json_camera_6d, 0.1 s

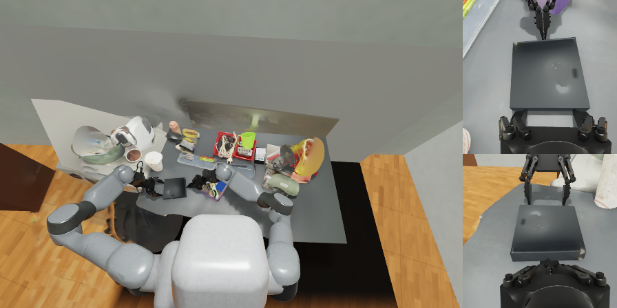R -271 205 1324, -77 37 52, -13 -89 43, 2. L -417 216 1311, 48 37 80, 4 90 -44, 75. Camera 1295, 2 -44 -90
{"right": {"position": [-0.271, 0.205, 1.324], "rotation": [-0.627, -0.265, -0.733, -0.129, -0.892, 0.433], "gripper": 0.002}, "left": {"position": [-0.417, 0.216, 1.311], "rotation": [0.879, -0.242, -0.412, 0.039, 0.896, -0.443], "gripper": 0.075}}

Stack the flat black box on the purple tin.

{"right": {"position": [-0.280, 0.206, 1.322], "rotation": [-0.620, -0.263, -0.739, -0.136, -0.892, 0.431], "gripper": 0.003}, "left": {"position": [-0.413, 0.216, 1.310], "rotation": [0.875, -0.239, -0.421, 0.033, 0.897, -0.442], "gripper": 0.076}}
